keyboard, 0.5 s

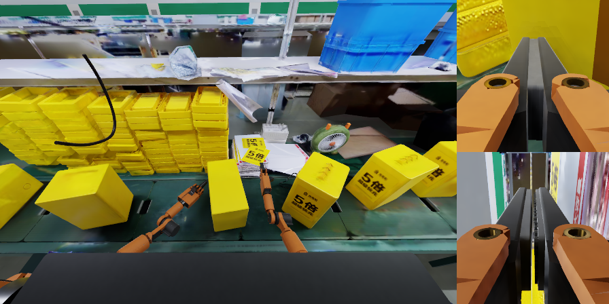R 199 733 621, 1 0 100, 1 100 0, 1. L -153 828 556, 51 25 82, 83 12 -55, 0. Base. Camera 920, -1 70 71, 100 1 0

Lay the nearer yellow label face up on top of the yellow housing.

R> a1 r31 s9 q1 x1 L> a8 f2 s4 e2
